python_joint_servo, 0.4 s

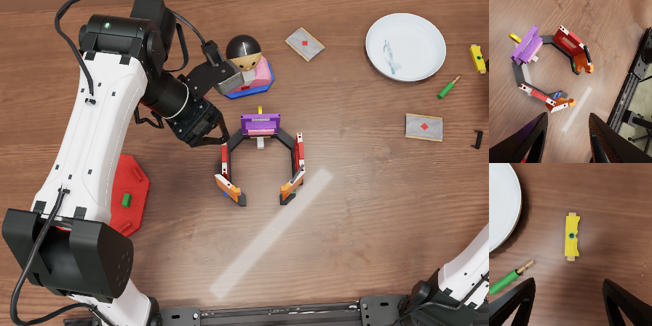R joints -34 133 112 -46 -19 -35, 486 -512 81, 51 2 -86, 7 -100 2, 63. L joints -12 104 103 -90 33 43, 305 93 230, -12 -55 -83, -80 -44 41, 39. Camera 30 52 850, 33 0 -94, -6 -100 -2
right.servo_j([-0.589, 2.328, 1.961, -0.801, -0.334, -0.615])
right.gripper.move(0.063)
left.servo_j([-0.217, 1.816, 1.799, -1.563, 0.570, 0.759])
left.gripper.move(0.039)

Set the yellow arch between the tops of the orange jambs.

right.servo_j([-0.589, 2.391, 1.987, -0.780, -0.331, -0.586])
left.servo_j([-0.140, 1.852, 1.756, -1.594, 0.697, 0.568])
